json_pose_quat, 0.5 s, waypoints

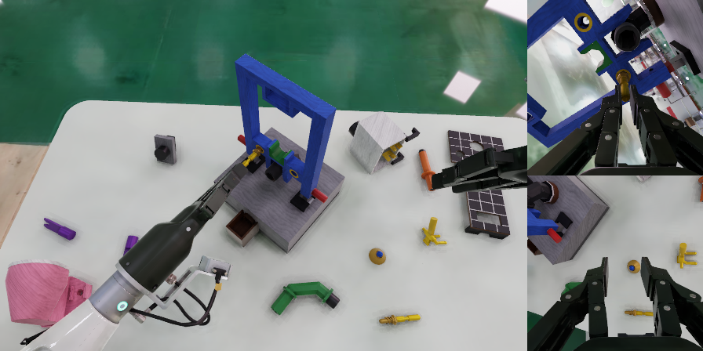R 464 -260 222, 26 37 -89, 2 -93 -38, 34. L 521 62 156, 78 -63 1, 36 43 -83, 9. Camera 238 -3 651, 49 4 -87, 2 -100 -3
{"right": {"position": [0.464, -0.260, 0.222], "rotation": [0.192, -0.972, 0.017, -0.131], "gripper": 0.034}, "left": {"position": [0.521, 0.062, 0.156], "rotation": [0.482, -0.103, 0.694, -0.524], "gripper": 0.009}}

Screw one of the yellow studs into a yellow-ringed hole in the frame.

{"right": {"gripper": 0.035}, "left": {"position": [0.522, 0.062, 0.156], "rotation": [0.530, -0.036, 0.701, -0.476], "gripper": 0.000}}
